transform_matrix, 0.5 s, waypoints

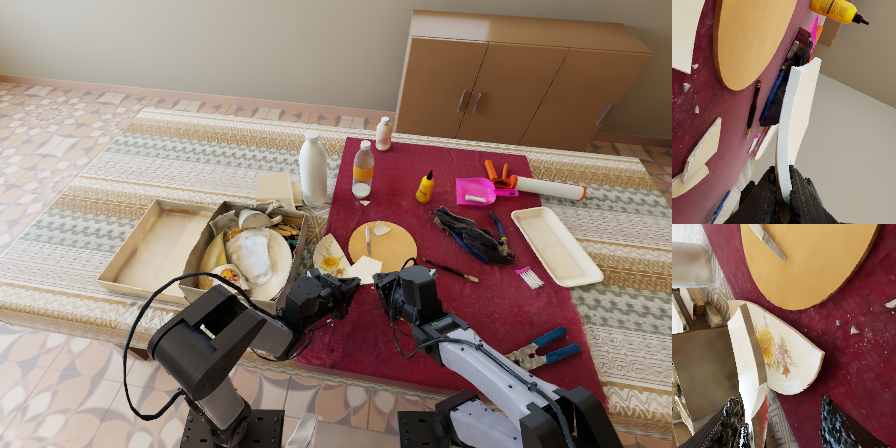R 303 -95 102, 74 36 -57, -47 -33 -82, 41. L 308 -36 98, 65 -72 -26, 43 7 90, 7. Camera -90 16 820, 63 0 -78, 1 -100 1
right matrix: 0.484 -0.473 0.737 0.303 -0.872 -0.334 0.358 -0.095 0.077 -0.815 -0.574 0.102; gripper: 0.041
left matrix: 0.626 0.434 0.648 0.308 0.696 0.066 -0.715 -0.036 -0.353 0.899 -0.261 0.098; gripper: 0.007

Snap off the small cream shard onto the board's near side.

right matrix: 0.480 -0.571 0.666 0.289 -0.876 -0.349 0.332 -0.099 0.043 -0.743 -0.668 0.090; gripper: 0.000
left matrix: 0.625 0.434 0.648 0.307 0.696 0.065 -0.715 -0.037 -0.352 0.899 -0.262 0.099; gripper: 0.000
